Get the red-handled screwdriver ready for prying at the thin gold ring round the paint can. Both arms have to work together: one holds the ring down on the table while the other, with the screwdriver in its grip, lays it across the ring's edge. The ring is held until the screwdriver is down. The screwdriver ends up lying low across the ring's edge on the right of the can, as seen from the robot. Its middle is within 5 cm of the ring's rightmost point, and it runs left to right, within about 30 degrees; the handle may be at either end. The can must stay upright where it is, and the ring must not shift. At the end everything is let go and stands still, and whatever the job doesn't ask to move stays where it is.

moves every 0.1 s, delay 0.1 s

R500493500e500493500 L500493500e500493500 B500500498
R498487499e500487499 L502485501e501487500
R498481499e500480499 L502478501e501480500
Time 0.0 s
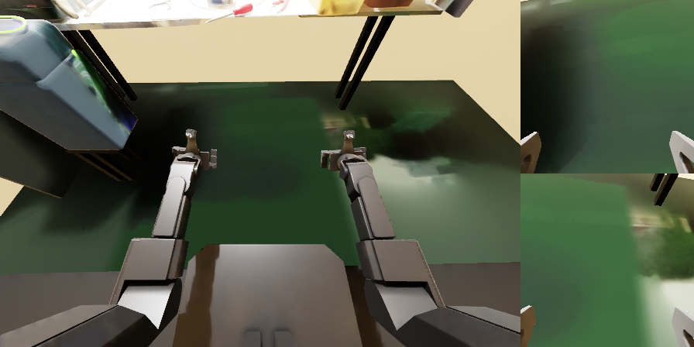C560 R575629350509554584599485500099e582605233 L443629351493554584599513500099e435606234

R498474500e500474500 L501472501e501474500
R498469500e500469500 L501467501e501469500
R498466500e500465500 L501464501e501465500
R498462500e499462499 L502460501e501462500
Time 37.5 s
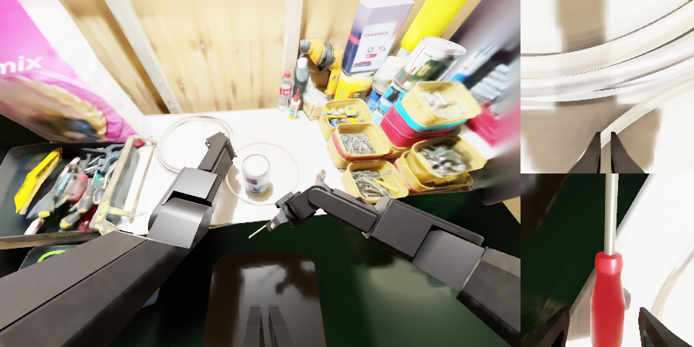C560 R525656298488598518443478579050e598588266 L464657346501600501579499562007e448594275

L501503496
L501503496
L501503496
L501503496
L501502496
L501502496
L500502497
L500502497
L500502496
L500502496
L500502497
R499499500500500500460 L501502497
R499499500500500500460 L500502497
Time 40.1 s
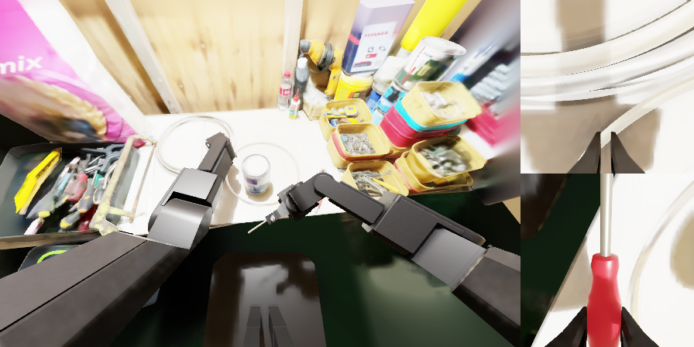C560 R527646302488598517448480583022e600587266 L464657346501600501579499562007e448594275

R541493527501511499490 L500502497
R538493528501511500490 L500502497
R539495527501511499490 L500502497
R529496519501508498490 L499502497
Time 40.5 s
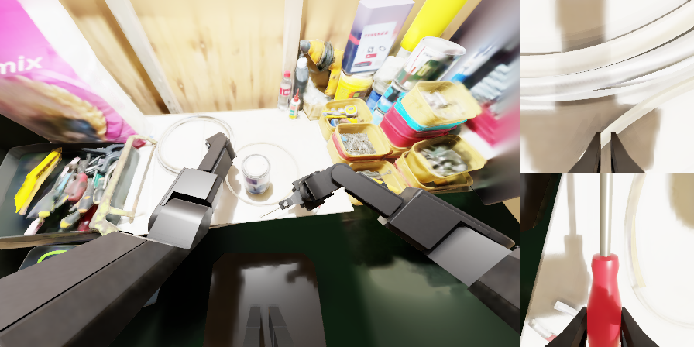C560 R539644309490598518458479588022e606583265 L464657346501600501579499562007e448594275

R529495521501509498490 L500502497
R529495525501510500490 L500502497
R538494532501512499490 L500502497
R533495524501509498490 L500502497
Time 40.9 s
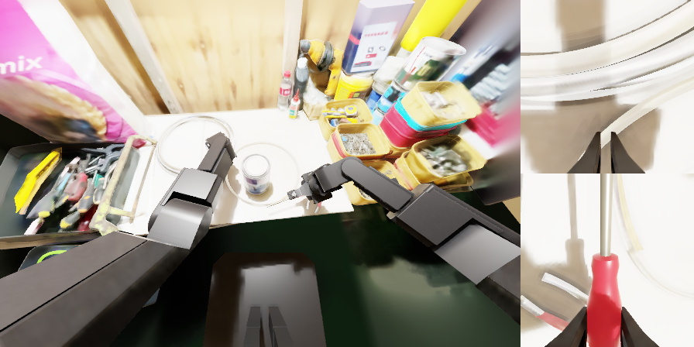C560 R548644316493598519468479593022e610581265 L464657346501600501579499562007e448594275

R528495525501510499490 L500502497
R527496528501511500490 L500502497
R532494536501514499490 L500502497
R526494526501510498490 L500502497
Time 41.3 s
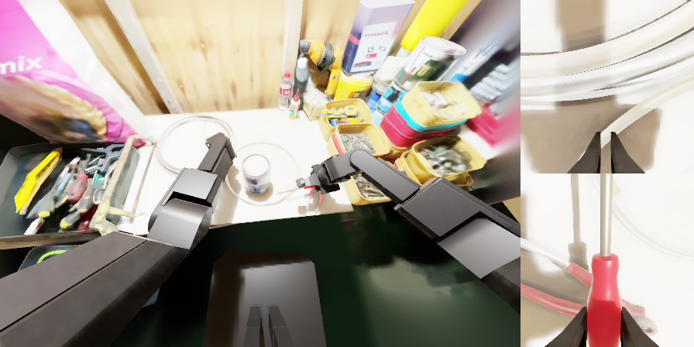C560 R558644326496598520482479596022e611578267 L464657346501600501579499562007e448594275

R518496528501510499490 L500502497
R515497534501511500490 L500502497
R514495538501512500490 L500502497
R495495535501509500490 L499502497
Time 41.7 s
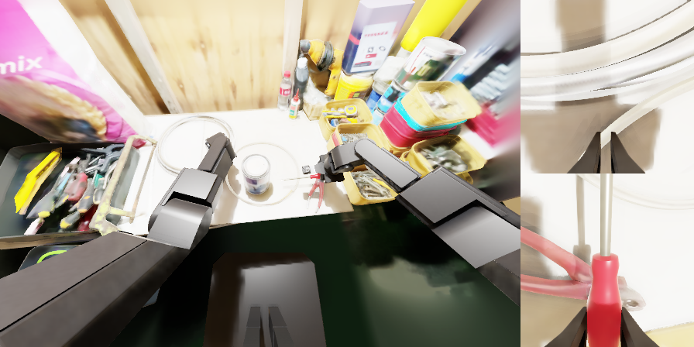C560 R563644335499598521493479598022e609577271 L464657346501600501579499562007e448594275

R481499530500506500490 L499502497
R481498521500503501490 L500502497
R484501518 L501502497
R489506516501503499490 L500502497
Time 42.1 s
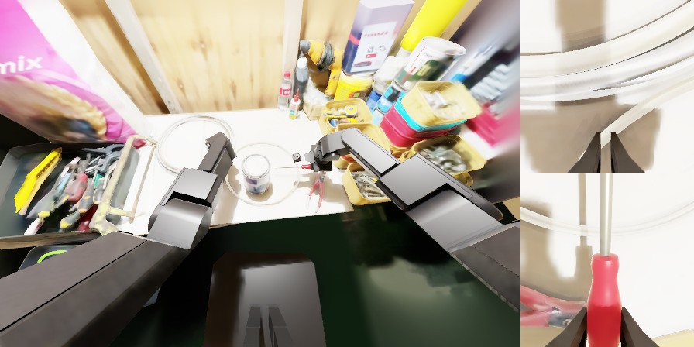C560 R555645344499598521499479598022e600578278 L464657346501600501579499562007e448594275

R494505512500503499490 L500502497
R492508506 L500502497
R500511504 L500502497
R505512503 L500502497
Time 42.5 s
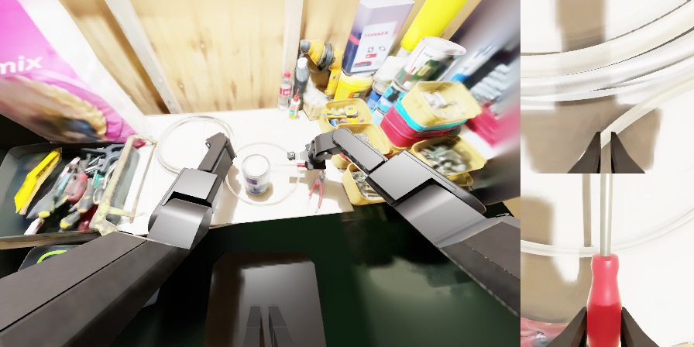C560 R552649346499598521500479598022e597578280 L464657346501600501579499562007e448594275

R504506502 L500502497
R501503503 L500502497
R500503504 L500502497
R501505503 L500502497
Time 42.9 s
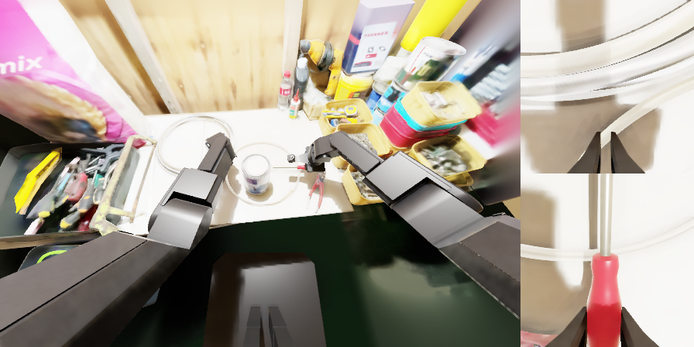C560 R552653346499598521500479598022e596578281 L464657346501600501579499562007e448594275

R502502503 L500502497
R502502503 L500502497
R502503504 L500502497
R502504503 L500502497
